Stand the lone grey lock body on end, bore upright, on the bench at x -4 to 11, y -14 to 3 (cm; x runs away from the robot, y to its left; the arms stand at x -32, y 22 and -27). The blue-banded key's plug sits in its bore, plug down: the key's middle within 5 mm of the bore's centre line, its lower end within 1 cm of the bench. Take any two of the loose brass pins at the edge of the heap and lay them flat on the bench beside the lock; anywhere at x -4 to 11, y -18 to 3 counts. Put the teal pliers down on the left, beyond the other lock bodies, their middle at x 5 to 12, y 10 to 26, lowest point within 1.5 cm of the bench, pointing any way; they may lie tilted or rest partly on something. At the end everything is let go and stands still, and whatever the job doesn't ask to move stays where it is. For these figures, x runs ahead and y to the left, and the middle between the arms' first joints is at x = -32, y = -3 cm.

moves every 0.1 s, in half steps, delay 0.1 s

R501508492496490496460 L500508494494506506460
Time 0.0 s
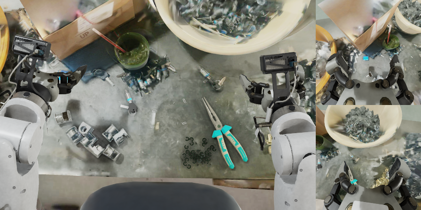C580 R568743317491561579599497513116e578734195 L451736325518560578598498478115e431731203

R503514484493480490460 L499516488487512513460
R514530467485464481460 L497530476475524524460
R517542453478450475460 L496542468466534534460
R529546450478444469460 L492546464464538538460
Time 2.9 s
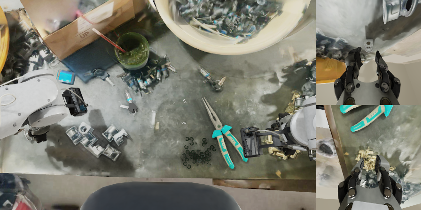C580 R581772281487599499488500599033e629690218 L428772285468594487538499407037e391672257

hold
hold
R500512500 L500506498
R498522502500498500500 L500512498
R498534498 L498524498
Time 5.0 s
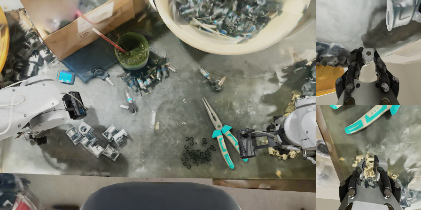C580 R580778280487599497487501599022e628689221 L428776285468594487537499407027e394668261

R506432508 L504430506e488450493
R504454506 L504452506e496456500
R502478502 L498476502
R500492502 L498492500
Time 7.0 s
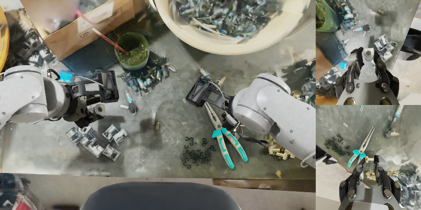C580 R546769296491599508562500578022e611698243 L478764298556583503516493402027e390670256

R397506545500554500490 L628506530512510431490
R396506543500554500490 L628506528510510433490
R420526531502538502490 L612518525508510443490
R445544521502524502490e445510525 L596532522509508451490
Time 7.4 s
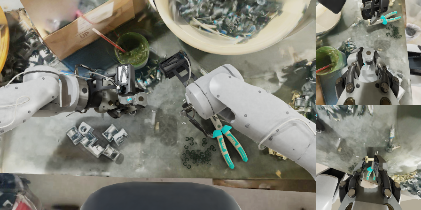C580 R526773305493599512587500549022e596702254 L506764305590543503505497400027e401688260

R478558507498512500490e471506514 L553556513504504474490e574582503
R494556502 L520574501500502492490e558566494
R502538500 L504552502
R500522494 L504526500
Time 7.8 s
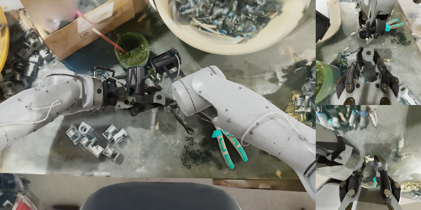C580 R524781306494599511589500546022e592704255 L510774306593537502503498400027e411698261

R500508500500500500517 L504506500500500498514
R500504500500500500517 L502502500500500498514
R500504500500500498515 L504500498498500498512
hold
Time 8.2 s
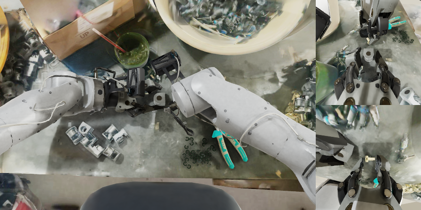C580 R524782305494599511588500547038e591704255 L510775306593536502503498400040e413699261

hold
hold
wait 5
R502490500 L490488501
R502482498 L480476499
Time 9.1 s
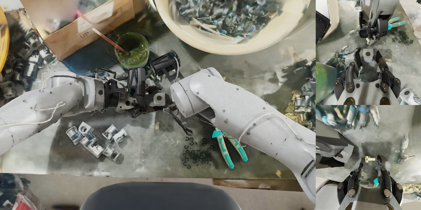C580 R524782305495599511589500546038e591704255 L510775306593536502503497400040e411698261

R506464496 L464460502504504506494
R512450493502496502500 L458452501509508511494
R535458488502486502494e552462497 L464468498520518527500
R559474478500480502494e567458484 L475492492529528540500
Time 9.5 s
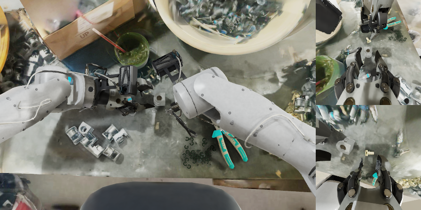C580 R526775303493599511586500551037e597701254 L503769305589546499497504400034e405691261

R584488473500474498495 L486498493533534546500
R588494470502472498500 L486500495533536548500
R590496466500472500500 L486502495533538548500
R592498466500472500500 L488502493533538548500e515466523
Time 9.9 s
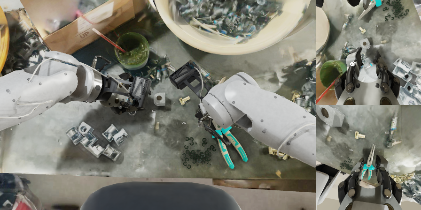C580 R545773296491599509572500570032e612693246 L498771303562578493463521409034e406681266

R592496466500472500500 L487502491533536548500e522468525
R592496466500472500500 L492500493533536546500
R592496466500472498500 L491502491533538548500
R594496466502472498500 L490504493533538548500
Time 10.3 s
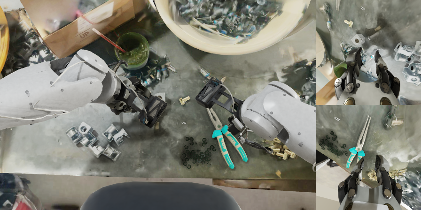C580 R562773290489599507554500584032e623687234 L494773302530595502434522428034e413675272

R590496466502472500500 L489504491533538548500
R592496464500472500500 L487504491533538548500e572460534
R584496467500476498500 L489504489531538548500e584456533
R578498471500478498500 L486504495533538550500
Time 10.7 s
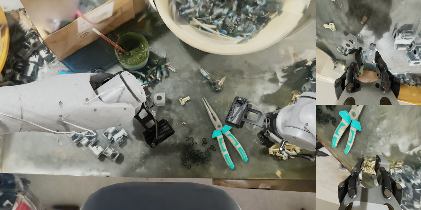C580 R579772283488599505536499593032e630681224 L490774302498598521413509452034e425670277

R553498481500484500500 L490504495524528537500
R537498488500492500500 L496504492515518523500
R516498495 L494502498507508512500e539472508
R506498498 L500502496e526472506
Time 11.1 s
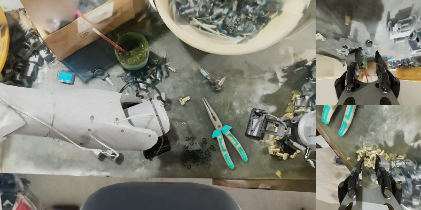C580 R585772281488599504530500595032e632678219 L489775300488594530408500462034e434667280

L496496506
hold
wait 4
R500500500500488498490 L498510500
R498502498500474498490 L498520502
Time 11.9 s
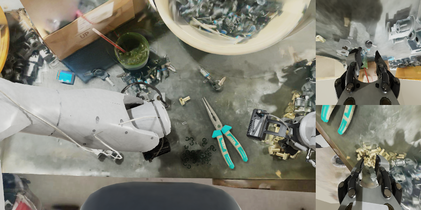C580 R586772281488599504527499596029e632678219 L489775301487594531407500462034e438665280

R496504498502452496493 L496532500e526500502
R498506496504436494500 L498538500e532498502
R498508496504430494500 L494528504
R498508494504430494500 L496522502
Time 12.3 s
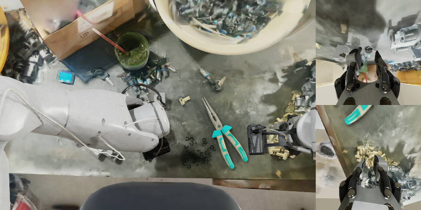C580 R586773281491600501478497597022e631676223 L488782302487594531407500462034e441665280

R496508494502430494500 L500514498
R498504496501428492500 L500508498e520490501
R504498502505422490500e487434555 L500504500500500500465e522482501
R506498502505422490500e487450541 L498500502502502502466
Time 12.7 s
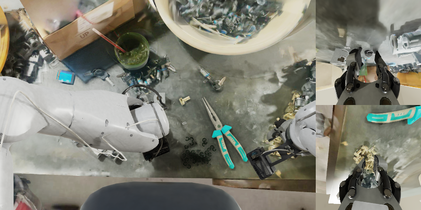C580 R585775280495600500432497573022e630669230 L489783302487594531407500462020e443665280

R500500500503426492500 L498500500500500502478
R498504498503428492500 L498500498500500500481
R498502496502446494500 L498500498500500500481
R498500496500464496500 L500500498500500500481e514488501
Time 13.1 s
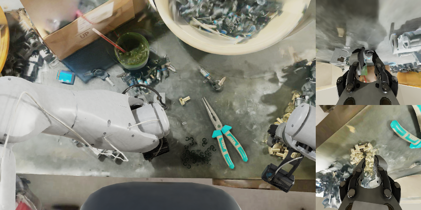C580 R584775280499600501408499539022e627663235 L488783302487594531407500462019e445664280

R500500500502482498500e487474521 L500490500e514476501
Re489478517 L500478500
L502454502
L500438502
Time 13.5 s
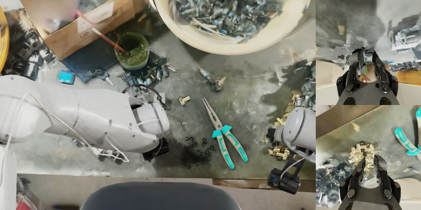C580 R584775280500600501405500532022e626660238 L488779301486594531407499462019e445659280

L502444504
L502460504
Re491486513 L502480500e506474498
Re493486512 L502492502e510484497
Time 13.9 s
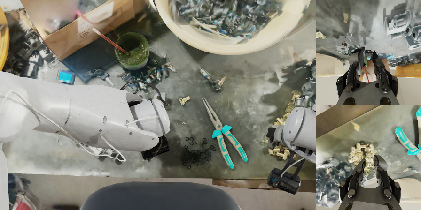C580 R584775280500600501405499532022e625659238 L488771302487594531407500462019e444653280

hold
hold
hold
hold
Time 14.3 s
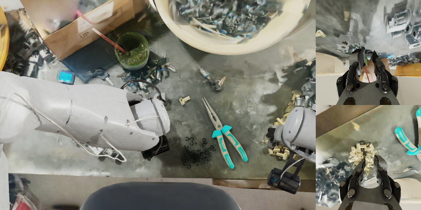C580 R584775280500600501405500532022e625658239 L488771302487594531407500462019e444652280

hold
hold
hold
hold
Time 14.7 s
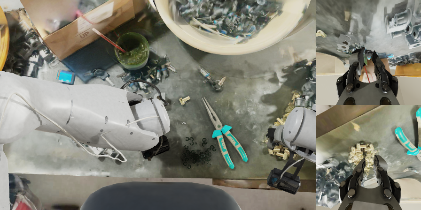C580 R584775280500600501405500532022e625658240 L488771302487594531407500462019e443652280

R500508500 L506496502496492492490
R502518500500498500500 L512492501489484483490
R504522500 L525484510480468467490
R504520500 L533478514473454456490
R502516500e487496519 L535474518471450452490
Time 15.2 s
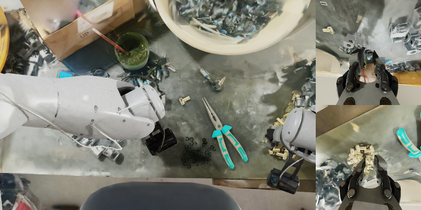C580 R584779280500600501405499531022e623658242 L495768301506599513421513440019e434653279

R500514500e485492519 L533476514469450450490
R504510502 L533476514469450450490
R504508502 L533478514469450452490
R502508500 L533478514469450452490
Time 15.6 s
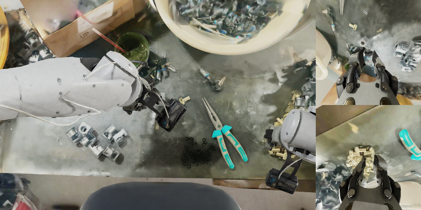C580 R584781280500600502405500531022e622658244 L503763302535594500449519416019e422657277

R502508500 L533478514469450452490
R500506500 L531478514469450452490
Re491492511 L531478514469452452490e448562471
R500502500500498500478e491490511 L525490512471458458490e460562474
